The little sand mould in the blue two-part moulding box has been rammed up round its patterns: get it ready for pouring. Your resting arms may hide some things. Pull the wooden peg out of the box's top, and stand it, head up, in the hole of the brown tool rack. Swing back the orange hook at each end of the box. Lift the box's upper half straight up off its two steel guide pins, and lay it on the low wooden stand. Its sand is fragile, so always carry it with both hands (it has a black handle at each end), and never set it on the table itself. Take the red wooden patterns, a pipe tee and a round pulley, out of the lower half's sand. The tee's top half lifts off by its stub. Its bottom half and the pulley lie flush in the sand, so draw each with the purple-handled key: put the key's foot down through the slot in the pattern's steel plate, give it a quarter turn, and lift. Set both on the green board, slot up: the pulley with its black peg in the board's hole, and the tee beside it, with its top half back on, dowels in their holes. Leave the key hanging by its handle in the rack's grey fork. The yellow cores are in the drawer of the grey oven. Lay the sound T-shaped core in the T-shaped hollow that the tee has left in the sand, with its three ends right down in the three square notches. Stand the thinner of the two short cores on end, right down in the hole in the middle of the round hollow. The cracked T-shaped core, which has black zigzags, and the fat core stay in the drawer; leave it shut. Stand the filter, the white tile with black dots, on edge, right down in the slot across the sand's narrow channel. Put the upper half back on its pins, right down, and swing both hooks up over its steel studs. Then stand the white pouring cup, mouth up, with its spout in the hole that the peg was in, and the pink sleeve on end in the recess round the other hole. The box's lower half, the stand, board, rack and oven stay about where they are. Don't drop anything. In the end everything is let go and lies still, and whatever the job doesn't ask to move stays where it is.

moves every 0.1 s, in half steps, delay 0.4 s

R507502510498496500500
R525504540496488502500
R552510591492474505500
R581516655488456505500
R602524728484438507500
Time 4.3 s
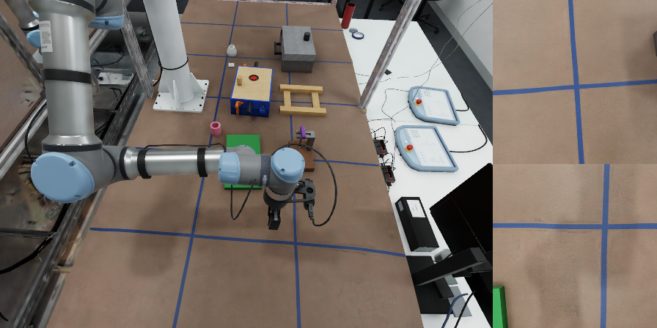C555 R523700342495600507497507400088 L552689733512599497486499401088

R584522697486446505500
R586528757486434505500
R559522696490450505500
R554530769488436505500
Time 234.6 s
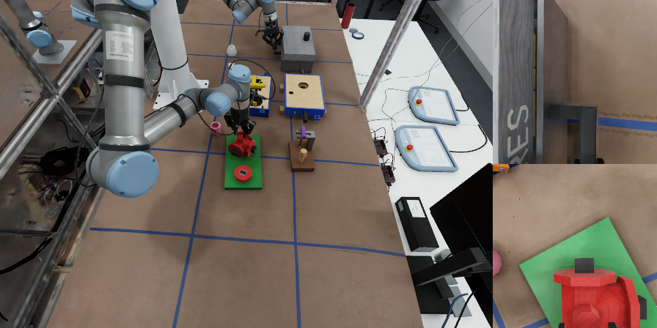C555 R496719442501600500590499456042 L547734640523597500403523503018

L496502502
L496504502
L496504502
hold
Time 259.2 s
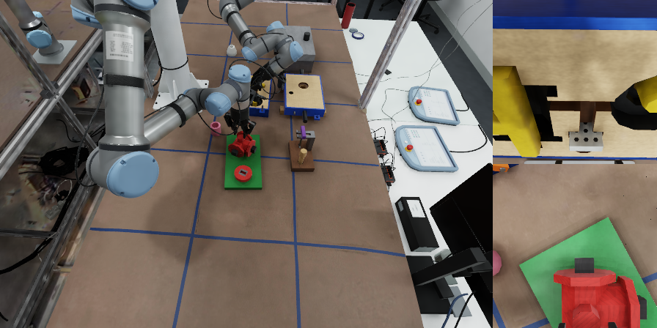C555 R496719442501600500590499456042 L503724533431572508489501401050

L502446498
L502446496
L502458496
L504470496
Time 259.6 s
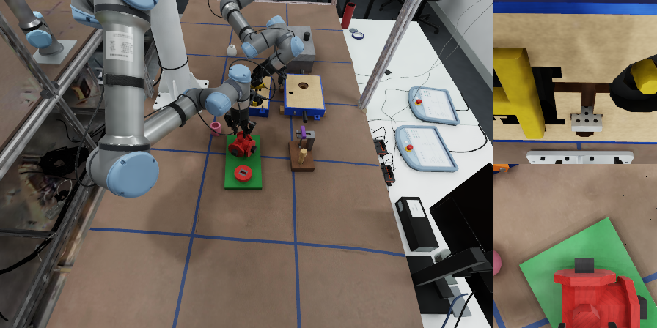C555 R496719442501600500590499456042 L503718533431572508489501401050

L504480496
L504488496
L504492496
L504494496
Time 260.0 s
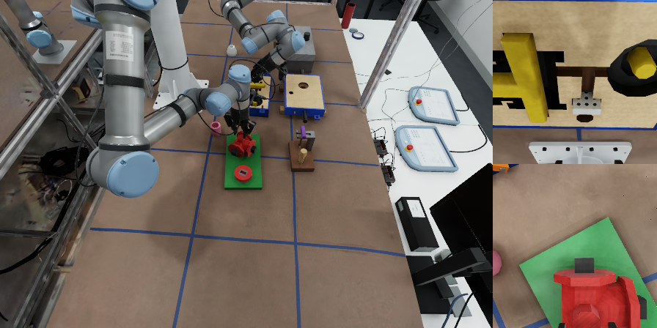C555 R496719442501600500590499456042 L503713533431572508489501401050

L504494496
L502496498
hold
hold
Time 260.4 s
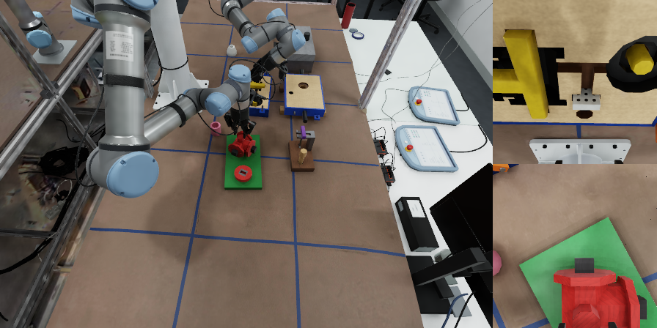C555 R496719442501600500590499456042 L503712533431572508489501401050

hold
hold
hold
L504504504498502498500
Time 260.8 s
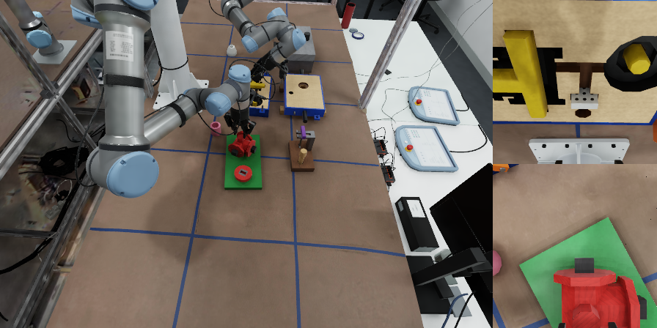C555 R496719442501600500590499456042 L503711533431572508489500401050

L519508511492508497500
L540518523483518491500
L569528541473532486500
L596536558462546478500
L623542572454558473500
L646544584448570467500
L667544595445582464500
L683542604443590460500
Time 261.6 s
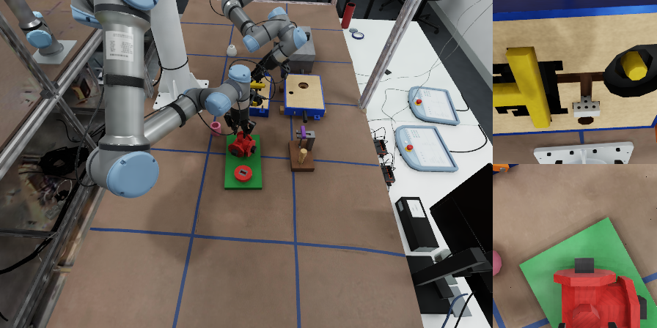C555 R496719442501600500590499456042 L509713535435575507480493402050

L694536609445598456500
L700530613449602453500
L702520615455602451500
L698512613461602451500
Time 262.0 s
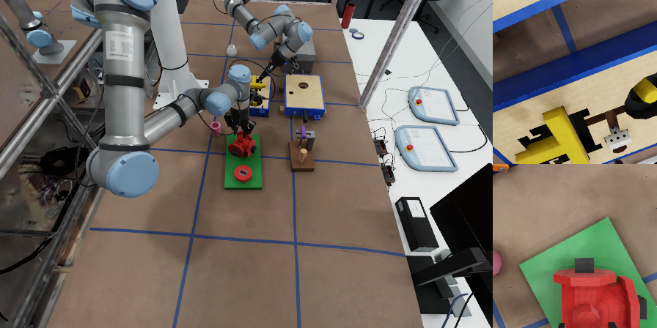C555 R496719442501600500590499456042 L527718545448585507450477416050

L690502609467598450500
L675496604473592454500
L657490596479584457500
L634486583485572461500
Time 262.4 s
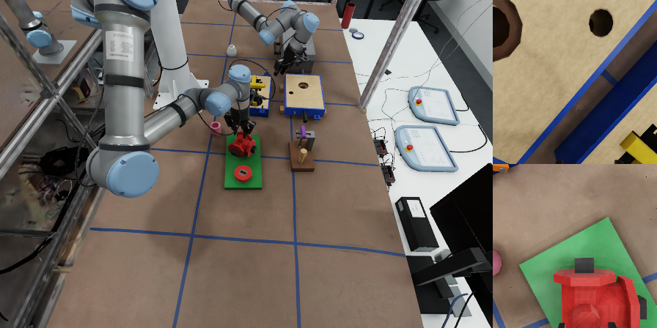C555 R496719442501600500590499456042 L551722558469595505417475451050

L609486569490558469500
L580488553494542476500
L550492535497528484500
L530496522499516490500
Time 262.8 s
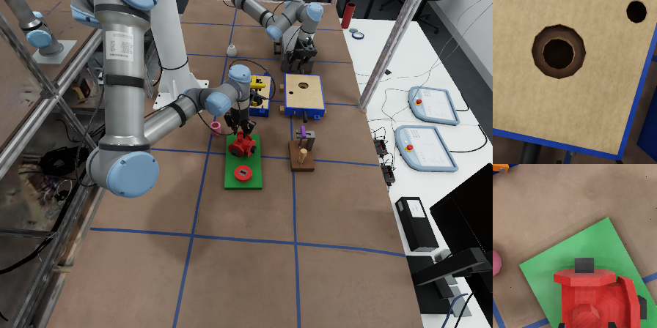C555 R496719442501600500590499456042 L571721570489599502401489488050

L515498513500508494500
L509500507
L504502506
L502502504
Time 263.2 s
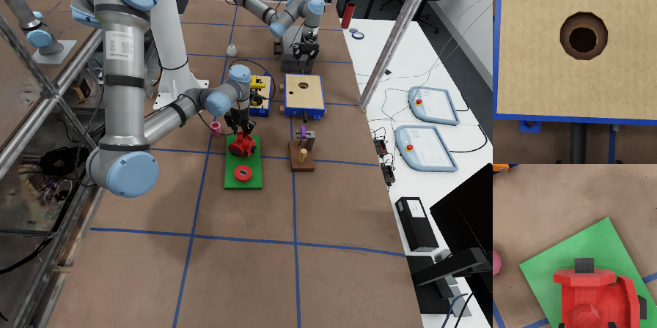C555 R496719442501600500590499456042 L580720576499600500400499505050

L502502504
hold
hold
hold
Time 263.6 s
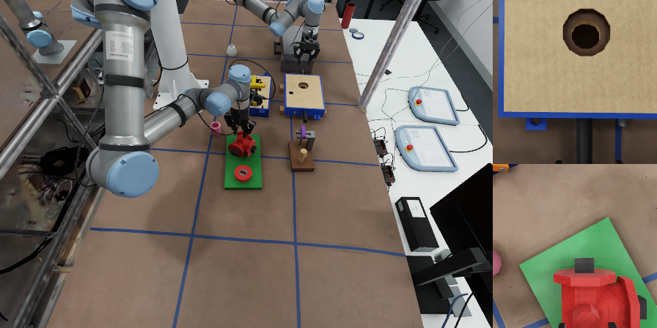C555 R496719442501600500590499456042 L581719576500600500400500507050

hold
R544484529506498494500
R630446577513492481500
R673422600516488473500
R652430590514490477500
R611446563511492483500
R563468536505496490500
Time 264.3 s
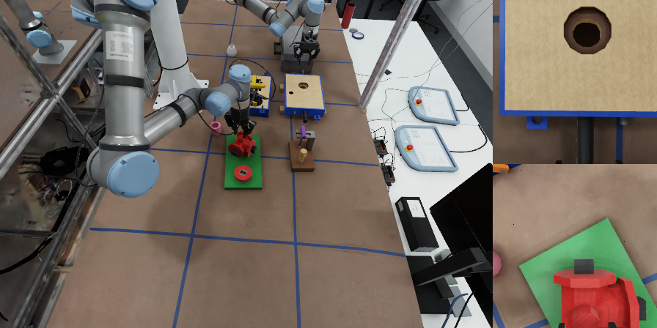C555 R499718444502600501590499456042 L581720577500600500400500507050

R531484518504498496500
R515492507
R508496503
R504498502
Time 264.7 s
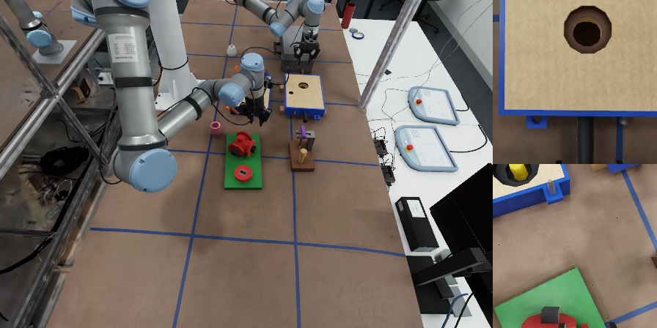C555 R516710454511599507591493459042 L581720577500600500400500507050

hold
hold
hold
hold
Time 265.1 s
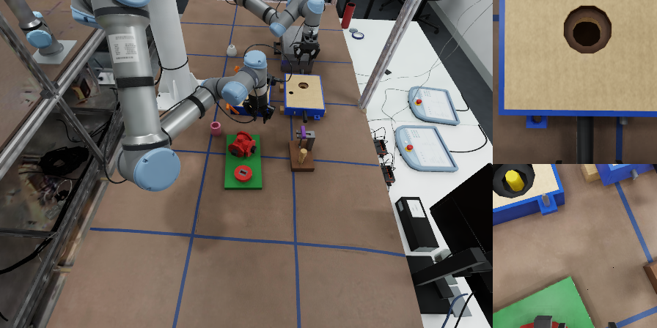C555 R518709455512599508591492460042 L581720577500600500400500506050

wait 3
R506506502498498500500
R529522512496494500500
R564544528494488502500
R607566547492482505500
R647580566490476507500
R680584584491472509500
R701578601491468509500
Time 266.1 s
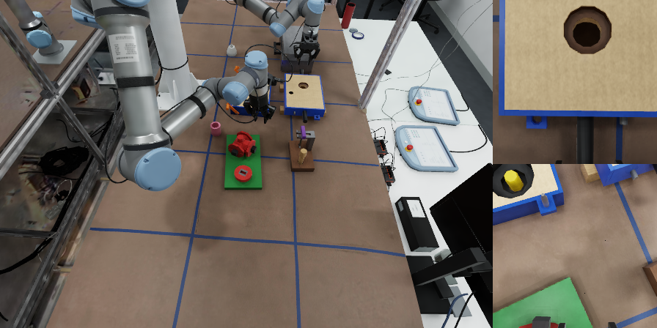C555 R520710456511599507592492461042 L581720577500600500400500506050

R710564612491466511500
R708544618491466511500
R696524617493466511500
R674506608493470511500
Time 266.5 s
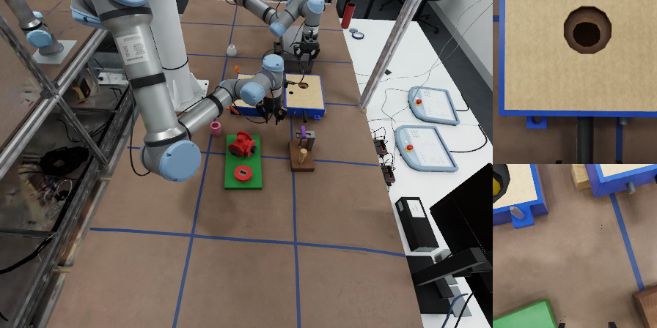C555 R538721464508600504595494471042 L581720577500600500400500506050

R645492592495474510500
R607486571497480508500
R569486547498488504500
R540490527498492502500
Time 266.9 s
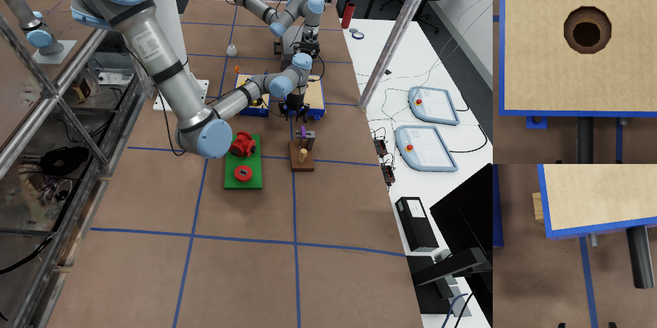C555 R562727477503600501599497485042 L581720577500600500400500506050

R521492515
R513494507
R508494503
R506496502
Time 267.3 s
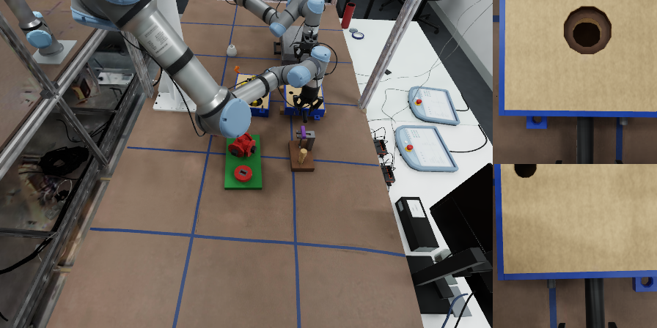C555 R574726485500600500600500493042 L581720577500600500400500507050

R504496502
R504498500
R502498500
hold
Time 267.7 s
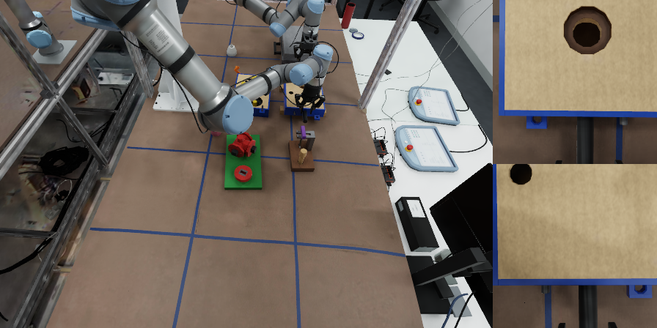C555 R575725486500600500600500494042 L581720577500600500400500507050

hold
hold
hold
R498512500 L498512500500500500491
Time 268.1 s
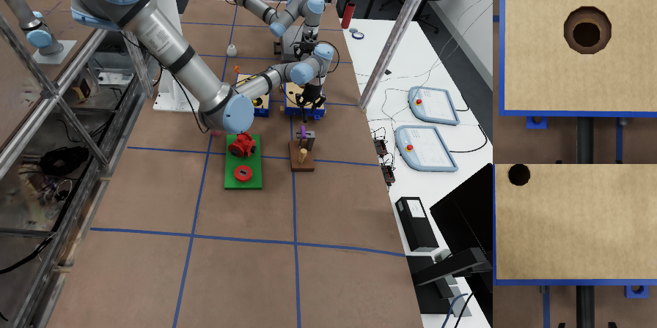C555 R575725486500600499600500494042 L581720577500600500400500507050

R498524500 L500524500500500500491
R498534500 L500534500500500500491
R498536500 L498538500
R496538500 L498538500500500502494
R496538500 L498538500
R496536502 L498536500
R496536502 L498534498
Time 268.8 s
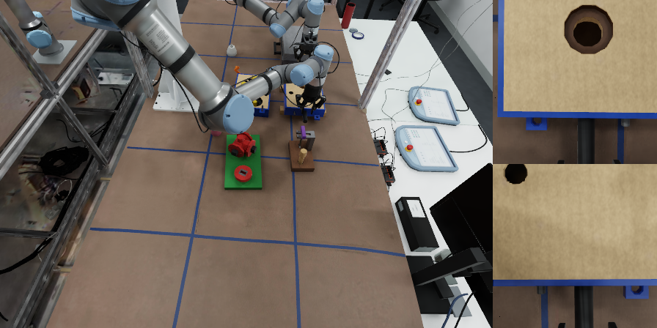C555 R576727486500600500600500494042 L582722577500600500400500507041

R496534502 L498532498
R498526502 L498524498
R498520504 L498522498
R498514504 L498520498
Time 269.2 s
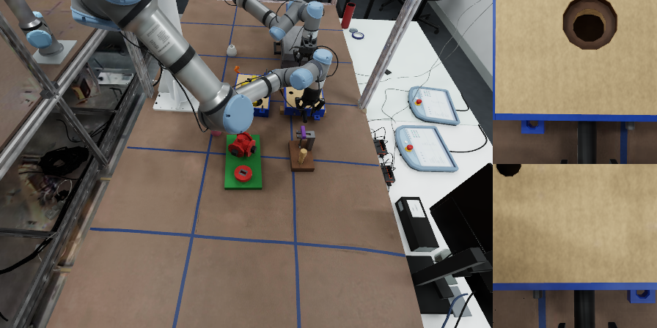C555 R576731486500600499600500494042 L582726577500600500400500507041

R498510504 L498520498
R496508504 L498520500
R496506504 L498520500
R496506504 L498518500
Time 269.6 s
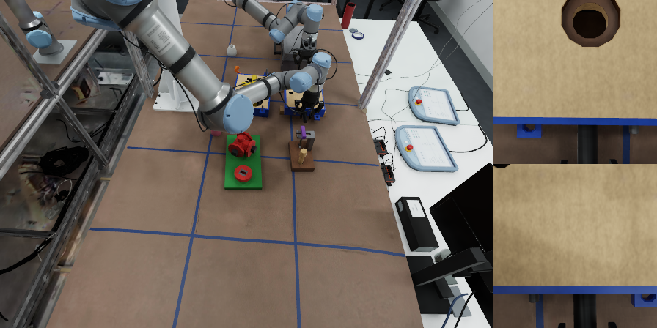C555 R576734486500600499600500494042 L581729577500600500400500507041

R496506502 L500516498
R498504502 L500516498
R498504502 L500514498
L498512498
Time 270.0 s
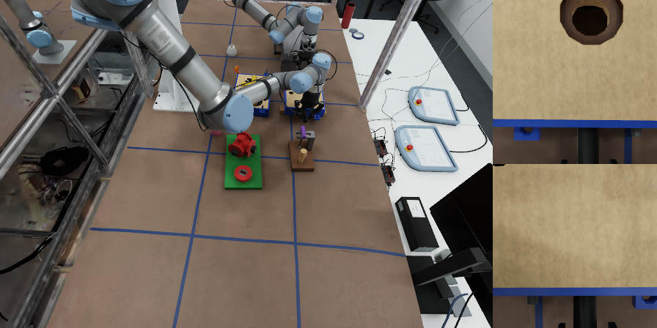C555 R575735486500600499600500494042 L581731577500600500400500507041

L498512498
L498510498
L498508498
R502502500 L498508498
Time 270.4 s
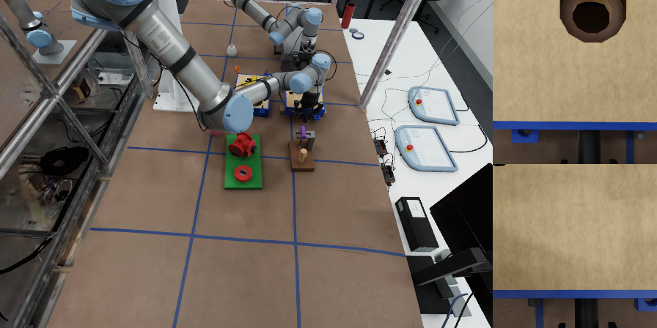C555 R575735486500600499600500494042 L582733577500600500400500507041

R502504500 L498508498
R500506500 L498510498
R500506500 L498510498
R500504500 L500510500
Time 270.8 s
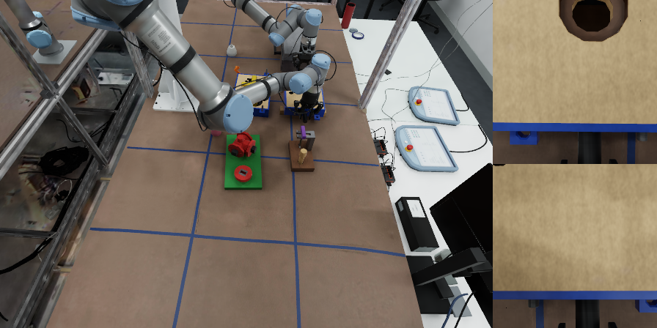C555 R575735486500600499600500494042 L581734577500600500400500507041

L500508500
L500508500
L500508500
L498506498
